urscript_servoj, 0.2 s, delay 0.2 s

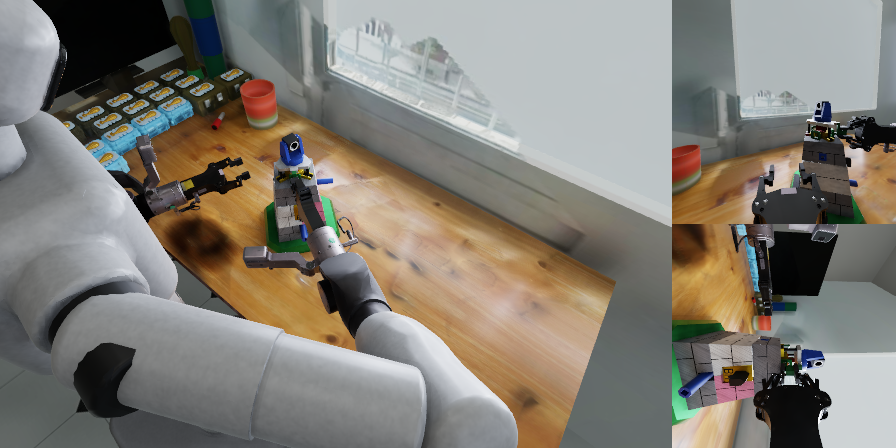R joints 81 60 -127 -111 -28 -3 -42, 373 -26 201, 39 92 5, -3 -4 100, 16. L joints -15 68 83 -124 -21 -34 58, 347 150 155, 94 -32 7, -32 -95 1, 48. Camera 49 -447 735, 45 43 -78, 69 -73 0
servoj([1.4129, 1.0392, -2.2096, -1.9426, -0.4927, -0.0514, -0.7339]) # right
rq_move(197) # right
servoj([-0.2599, 1.1898, 1.4543, -2.1636, -0.3733, -0.5876, 1.0038]) # left
rq_move(82) # left

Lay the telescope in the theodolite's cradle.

servoj([1.4227, 1.1149, -2.2331, -1.9560, -0.5389, -0.0976, -0.7576]) # right
rq_move(150) # right
servoj([-0.2661, 1.2849, 1.4205, -2.2076, -0.5405, -0.6061, 1.0665]) # left
rq_move(116) # left
